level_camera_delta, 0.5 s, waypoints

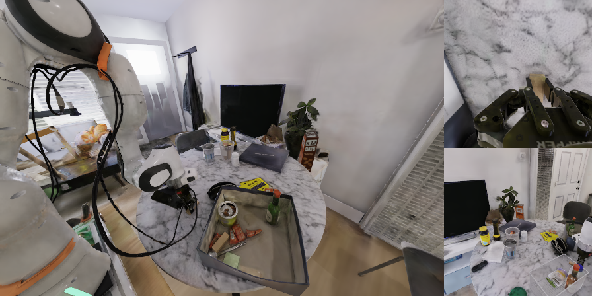R -200 549 419, 11 99 -5, -88 12 46, 25. Camera 567, -4 47 88, 100 8 0

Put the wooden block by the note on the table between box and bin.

R501501501500500500518
